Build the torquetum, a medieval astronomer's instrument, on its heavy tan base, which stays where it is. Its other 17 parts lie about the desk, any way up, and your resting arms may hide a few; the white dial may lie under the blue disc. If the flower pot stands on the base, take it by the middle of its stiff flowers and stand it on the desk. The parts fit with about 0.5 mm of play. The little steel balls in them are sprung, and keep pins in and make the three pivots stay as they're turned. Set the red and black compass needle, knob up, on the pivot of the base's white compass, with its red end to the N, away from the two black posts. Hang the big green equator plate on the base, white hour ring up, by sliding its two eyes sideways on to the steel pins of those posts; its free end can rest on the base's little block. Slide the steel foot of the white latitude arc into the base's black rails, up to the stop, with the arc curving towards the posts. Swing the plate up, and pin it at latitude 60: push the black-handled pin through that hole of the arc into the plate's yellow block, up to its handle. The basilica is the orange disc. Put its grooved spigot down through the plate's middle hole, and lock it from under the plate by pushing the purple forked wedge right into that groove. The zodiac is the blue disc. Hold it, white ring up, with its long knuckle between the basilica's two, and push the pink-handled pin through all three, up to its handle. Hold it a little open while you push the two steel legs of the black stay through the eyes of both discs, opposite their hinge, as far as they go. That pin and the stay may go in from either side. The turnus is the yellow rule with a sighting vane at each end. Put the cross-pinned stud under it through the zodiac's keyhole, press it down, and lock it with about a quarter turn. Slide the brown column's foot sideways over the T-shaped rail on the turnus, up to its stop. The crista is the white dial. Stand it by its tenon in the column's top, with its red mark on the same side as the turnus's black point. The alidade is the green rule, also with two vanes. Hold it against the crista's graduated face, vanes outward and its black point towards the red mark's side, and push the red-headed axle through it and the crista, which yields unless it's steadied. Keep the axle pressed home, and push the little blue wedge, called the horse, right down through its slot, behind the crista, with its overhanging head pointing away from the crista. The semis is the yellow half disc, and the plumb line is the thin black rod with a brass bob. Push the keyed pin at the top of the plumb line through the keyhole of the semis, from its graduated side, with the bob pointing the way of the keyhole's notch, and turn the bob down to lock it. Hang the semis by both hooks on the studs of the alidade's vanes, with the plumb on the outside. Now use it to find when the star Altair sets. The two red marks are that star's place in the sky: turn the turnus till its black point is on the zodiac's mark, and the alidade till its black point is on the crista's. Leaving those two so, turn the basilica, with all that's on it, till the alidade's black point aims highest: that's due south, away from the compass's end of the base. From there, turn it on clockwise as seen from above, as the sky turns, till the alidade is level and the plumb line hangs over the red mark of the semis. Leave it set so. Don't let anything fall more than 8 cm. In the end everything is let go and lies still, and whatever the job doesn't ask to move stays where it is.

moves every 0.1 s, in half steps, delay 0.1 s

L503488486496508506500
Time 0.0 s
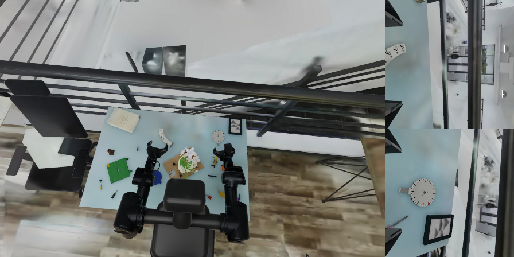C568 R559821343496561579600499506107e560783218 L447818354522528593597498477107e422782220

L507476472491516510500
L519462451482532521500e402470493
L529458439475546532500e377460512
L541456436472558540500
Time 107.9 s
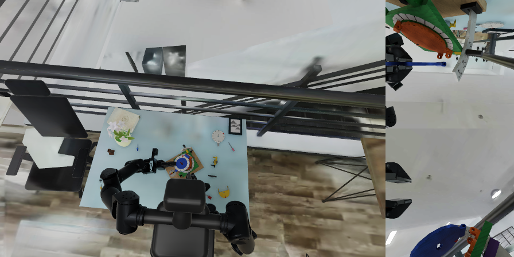C568 R499797290472449581429568518027e568776199 L476819311598480505480402506006e394764269

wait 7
L499500498502498499494
L499500498503498503494
L499502498502496506494
L497498503502496506494
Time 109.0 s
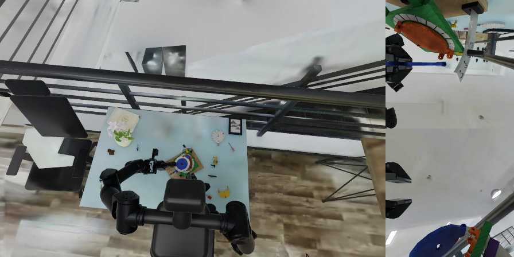C568 R499797290472449581429568518027e568776199 L477820310598481504481402505006e394764269

L498498501503496503494
L497498503504496505494
L496500501502496506494
L497500503504494505494
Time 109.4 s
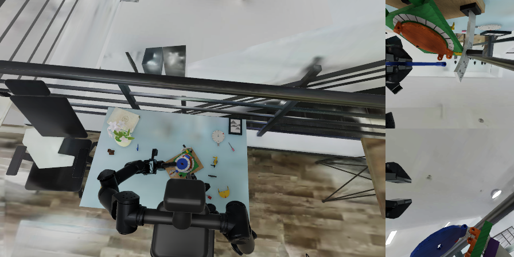C568 R499797290472449581429568518027e568776199 L477819310599485507485401503006e391763267

L497500503504494505494
L498500501501496504494
L496500501
L496500501
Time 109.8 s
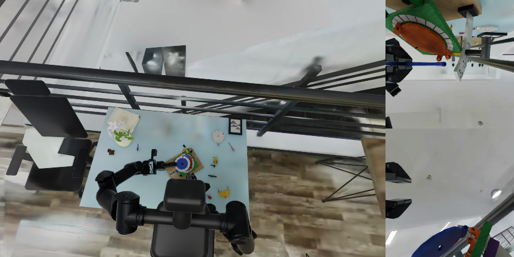C568 R499797290472449581429568518027e568776199 L477820310599487509487401501006e389762265

L498502505
L498504507
L502506506
L503504503
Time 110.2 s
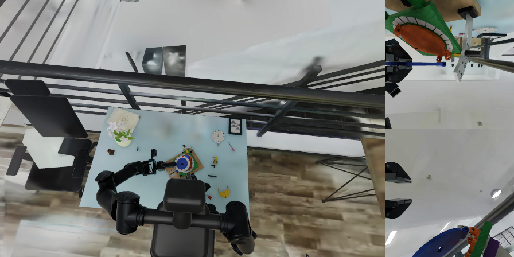C568 R499797290472449581429568518027e568776199 L477820310599488509488401501006e390763265

L503504503
L503504501
L504502501
L504500499
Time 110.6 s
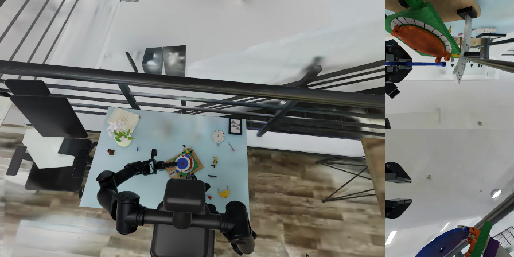C568 R499797290472449581429568518027e568776199 L477821310599487510487401501006e390763265

hold
L502504499
L500504500499502498494
L501504502
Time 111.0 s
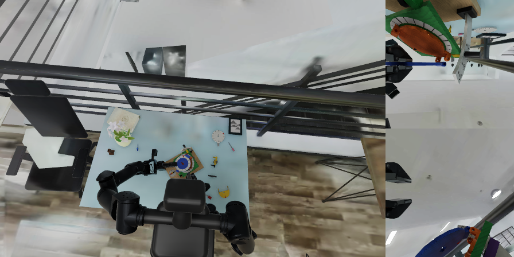C568 R499797290472449581429568518027e568776199 L478821310599487509487401501006e391763266

L501504504499502498494
L503504501499502496494
L503506501
L501506502
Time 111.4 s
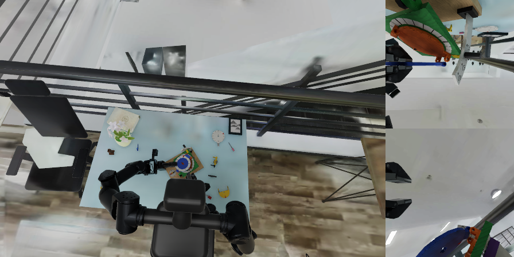C568 R499797290472449581429568518027e568776199 L478821310599485508485401502006e392764267

L501504502497502499494
L501504502497502497494
L503506503499502496494
L503508503499502496494
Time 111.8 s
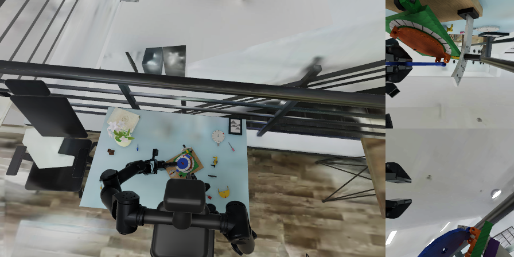C568 R499797290472449581429568518027e568776199 L478822311598483508483402504006e395765268

L501508504497502497494
L501508504497504499494
L501508504499504498494
L502506506499502496494
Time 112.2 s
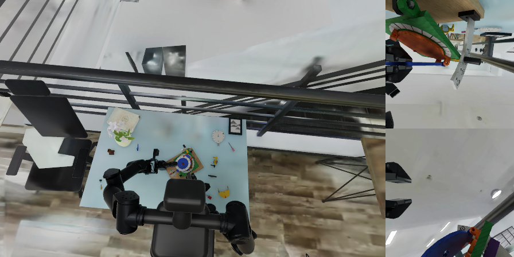C568 R499797290472449581429568518027e568776199 L478824311598481506481402505006e398766270

L503506503
hold
hold
hold
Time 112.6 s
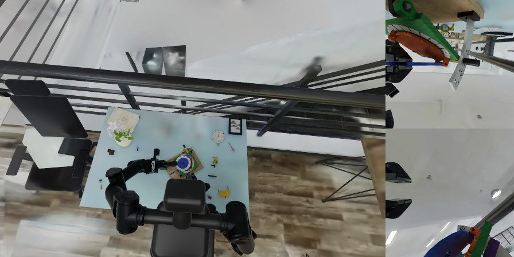C568 R499797290472449581429568518027e568776200 L478824312598480506480402506006e400767271

hold
R517510505500498494500
R533520509500496489500
R564538524500488470500
R584550534499482456500
R603550546502476440500
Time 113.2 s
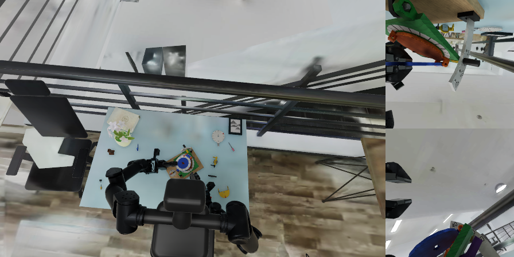C568 R507802292460454579437577513027e577774202 L479824312598480506480402506006e400767271

R604548552502470429500
R601538555503468425500
R595530557503468425500e592436554
R586524556503466425500e577438555
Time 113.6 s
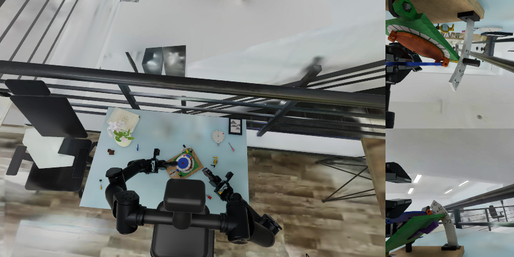C568 R525813301428483567480598503027e598764212 L479824312598480506480402506006e400767271

R585522559503468425500
R582518562505468424506
R578516563505468426506
R577516566503468427505
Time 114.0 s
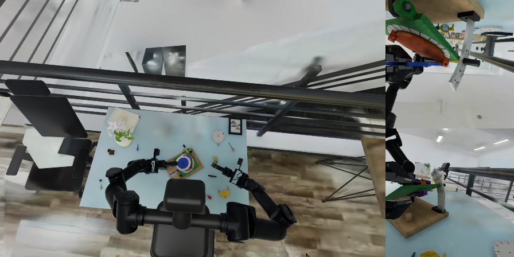C568 R541821310416528547533594504030e610752224 L479824312598480506480402506006e400767271

R577518566503468427500
R579516574503468427500
R579518578504468428500
R578522587507466430500
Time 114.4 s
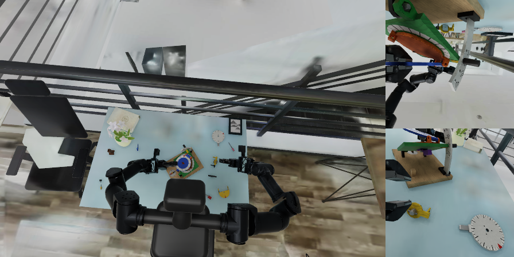C568 R556828318431566529571569514033e613747237 L479824312598480506480402506006e400767271

R578528587504466428500
R577534585502472435500
R575540584503474444500
R562544565502480459500
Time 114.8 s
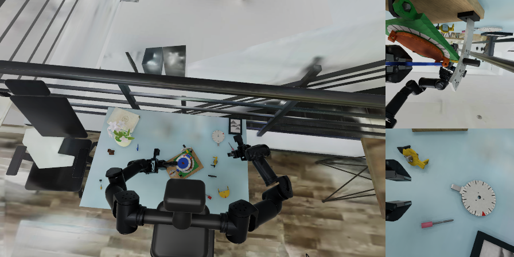C568 R577838333472594517591521536033e606748257 L479824312598480506480402506006e400767271

R548540551501486472500
R536532534500492483500
R521522524500494489500
R509508514
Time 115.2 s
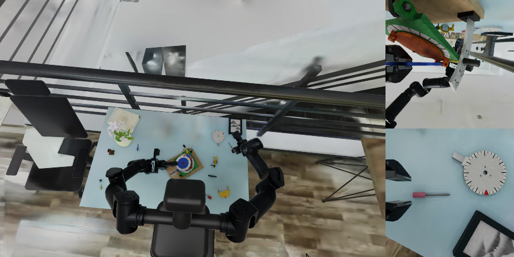C568 R588846342489598515589503545033e600748267 L479824312598480506480402506006e400767271

R500502506
R498498505
R497498503
R495498504
R495498504
R497498503
R497498503
R497498503
R495498504
R495498504
R497498503
R497498503
R496514506
R494530506501500497500
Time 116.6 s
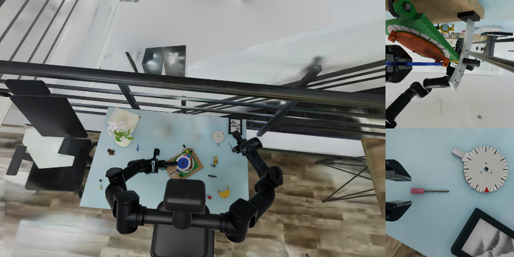C568 R588847343490598516589502545033e598749269 L479824312598480506480402506006e400767271

R493542505
R493546505
R496538501
R496530499
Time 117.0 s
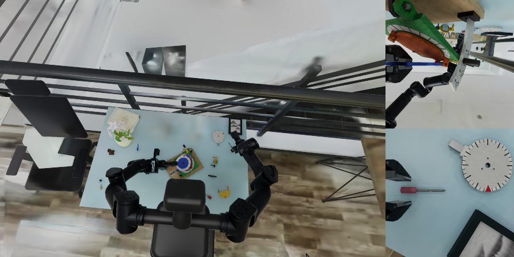C568 R587854345491598516589501546033e594751271 L479824312598480506480402506006e400767271

R497516499500500500466
R499508496500500500466
R501502497500500500477
R502502499500500500489
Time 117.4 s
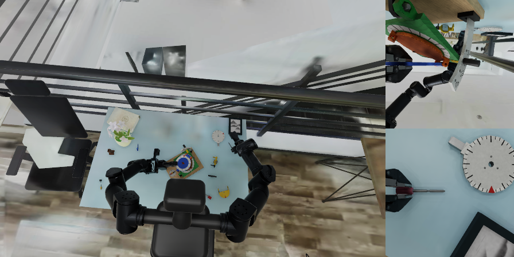C568 R587856345491598516589501546012e592753272 L479824312598480506480402506006e400767271

R502502499500500500489
R502502499500500500489
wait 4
R501488497
R501474497
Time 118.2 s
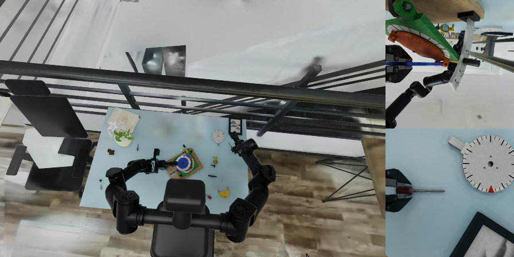C568 R587856345491598516589501546012e592752272 L479824312598480506480402506006e400767271

R500450500
R501432502499500503490
R490402497496496506490
R483382489492494507490
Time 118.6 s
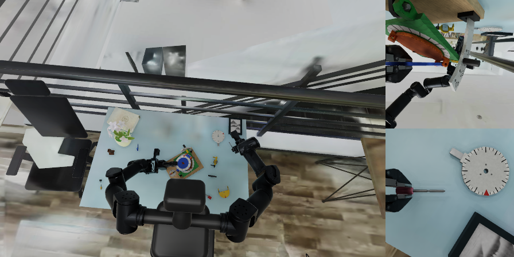C568 R586849343490598514589502546012e596750270 L479824312598480506480402506006e400767271

R468376482491492510490
R456380473490492512490
R442392461486490515490
R435400455485490516490
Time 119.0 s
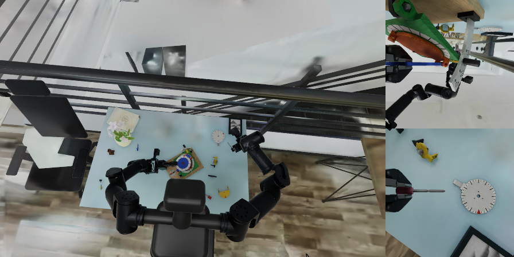C568 R578824336481598503586515550012e604740269 L479824312598480506480402506006e400767271

R424414449483488517490
R417422447483488517490
R409438441481486519490
R410448443481486518490
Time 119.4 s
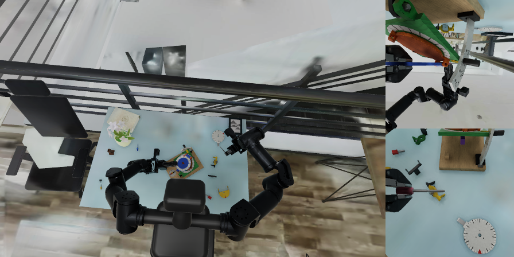C568 R561808324468594487578534553012e605735271 L479824312598480506480402506006e400767271

R406466440478486516490
R401478442477486519490
R394502449477486519490
R390524454477486519490
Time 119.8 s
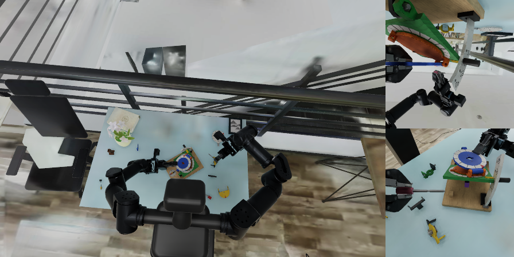C568 R541802311458585469567552553012e601732277 L479824312598480506480402506006e400767271

R399546466479488518490e445522541
R415562482484490514490e442516540
R451560499489492506490
R463550505492496503490
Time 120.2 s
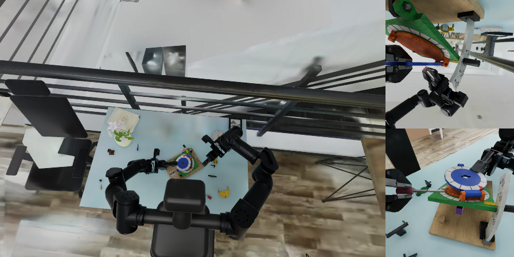C568 R524810306451576456557565550012e592736283 L479824312598480506480402506006e400767271

R474530511
R476514511e476488521
R486504507e488484515
R503500508
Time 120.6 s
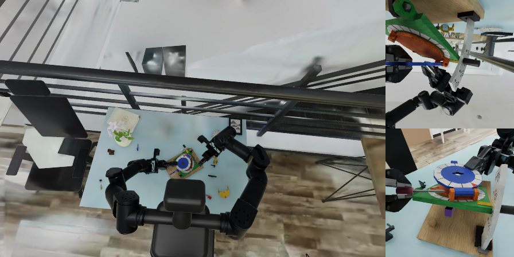C568 R517817308451573453555568548012e585738288 L479824312598480506480402506006e400767271

R503498503
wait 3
R498500501 L499500498
R497500503501500502490 L497500499
hold
